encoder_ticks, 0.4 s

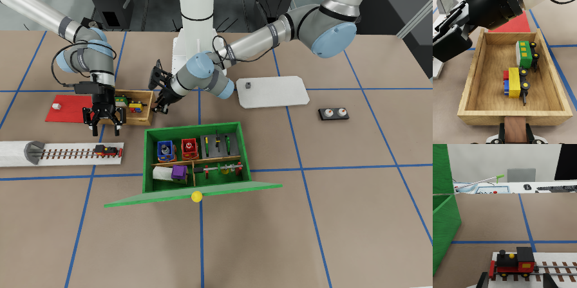R joints 14 -90 100 -46 39 77, 462 -348 64, 87 -1 -50, -2 -100 -1, 75. L joints -18 -144 -62 -149 -110 5, 321 -185 37, -5 -64 -76, -100 7 0, 27. Camera 804 7 707, -41 7 -91, 6 100 5
2206,1028,3187,1528,2497,2925,75,1842,405,1343,351,797,2104,27

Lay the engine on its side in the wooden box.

2229,1049,3148,1565,2516,2894,75,1842,405,1343,351,797,2104,0
